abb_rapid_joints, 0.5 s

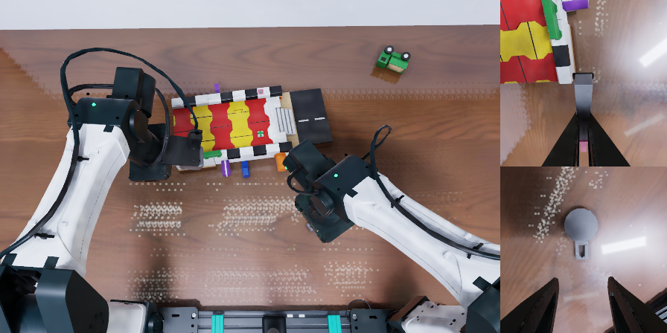R joints 38 91 58 -58 -1 93, 208 -92 73, 0 1 -100, -83 -56 0, 46. L joints -6 93 75 -66 4 83, 308 219 143, 13 -6 -99, -99 -5 -12, 9. Camera 54 30 794, 35 2 -93, 0 -100 -2
T_ROB_R: MoveAbsJ [38.3,90.6,58.4,-57.6,-0.7,93.0], vmax, fine, tool0;
T_ROB_R: g_MoveTo 46.4;
T_ROB_L: MoveAbsJ [-5.5,92.8,74.9,-65.8,3.7,83.2], vmax, fine, tool0;
T_ROB_L: g_MoveTo 9.0;

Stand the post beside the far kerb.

T_ROB_R: g_MoveTo 45.3;
T_ROB_L: MoveAbsJ [-6.0,101.7,86.8,-60.7,19.7,74.1], vmax, fine, tool0;
T_ROB_L: g_MoveTo 0.0;
